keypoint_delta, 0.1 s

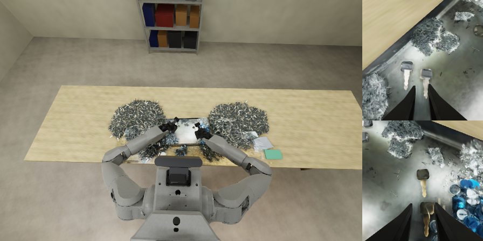R 144 1298 520, -28 79 55, 89 0 46, 32. L -54 1290 571, 43 78 45, 72 1 -70, 18. Camera 1327, 0 90 44, 100 0 0

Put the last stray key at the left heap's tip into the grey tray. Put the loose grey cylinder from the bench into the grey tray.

R487473496498505492505504498 L484472482503501497496501503
